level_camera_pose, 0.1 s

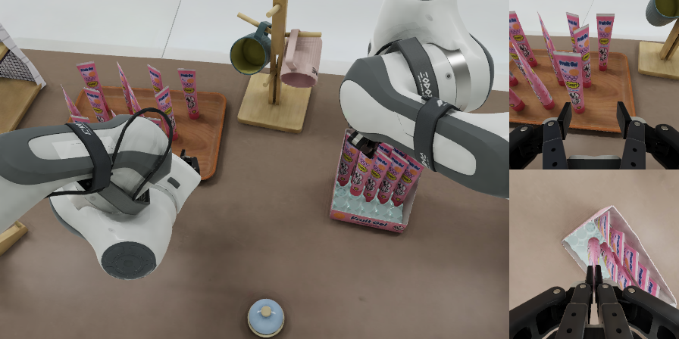R 206 669 509, 0 100 3, 76 -2 65, 5. L -175 727 540, -2 50 87, 100 2 2, 57. Camera 851, -1 82 57, 100 1 0
R552667377500600503576498565005 L456682385498550587600502502057

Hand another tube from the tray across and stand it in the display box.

R552669380501600504574497567000 L451686388496550587600500504058
